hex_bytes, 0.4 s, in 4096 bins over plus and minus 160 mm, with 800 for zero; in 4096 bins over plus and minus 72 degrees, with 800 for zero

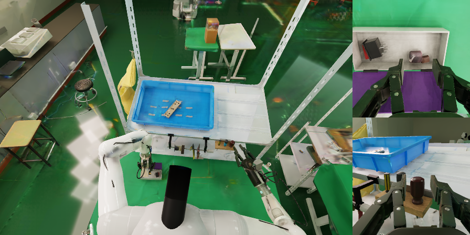R 405 957 578, -38 -14 92, 93 -4 38, 38. L -175 1228 543, -6 100 0, -100 -6 -4, 44. Camera 1281, 2 76 65, 100 -3 0

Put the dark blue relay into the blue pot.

8008008008008008009917FB80E8DA7E87FD7F9861
